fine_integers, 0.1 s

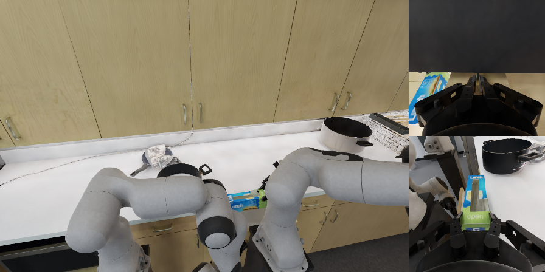R 207 -334 92, -2 79 -62, 99 -7 -12, 49. L 85 -214 -117, 50 -87 4, 2 -3 -100, 8. Camera -451 86 889, 83 -16 -53, -19 -98 0
20732,-33427,9218,-17630,-15456,-7339,4946,8505,-21412,-11705,-4991,18852,-19561,824

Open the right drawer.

21220,-32130,8709,-17566,-15347,-7322,905,6602,-21827,-11460,-5078,19266,-19217,0
